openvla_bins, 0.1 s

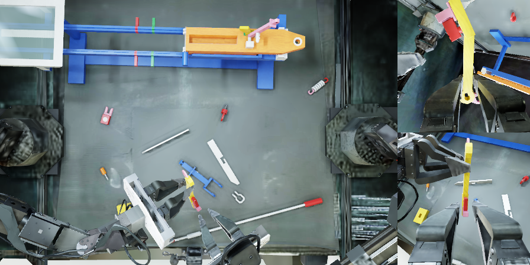R 16 173 597, -53 -66 54, 84 -50 22, 15. L -24 111 602, 79 -36 50, -59 -66 46, 11. Camera 839, 0 -2 -100

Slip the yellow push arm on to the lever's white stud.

128 125 124 140 135 124 132 128 128 128 128 128 128 0
